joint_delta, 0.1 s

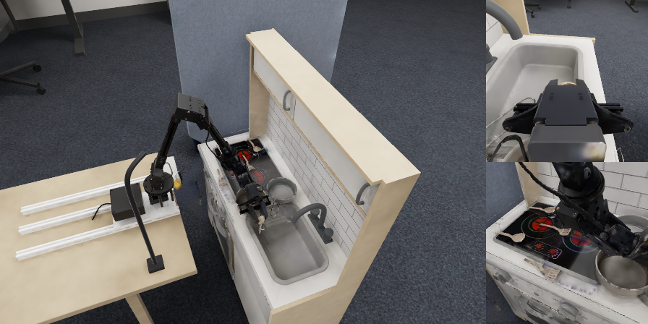R joints -12 24 41 -93 61 150, 256 -200 49, 5 -92 -39, -100 -7 4, 26. Camera 11 -735 864, 24 67 -71, 94 -34 0

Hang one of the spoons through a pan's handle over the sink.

R494505494489495528474
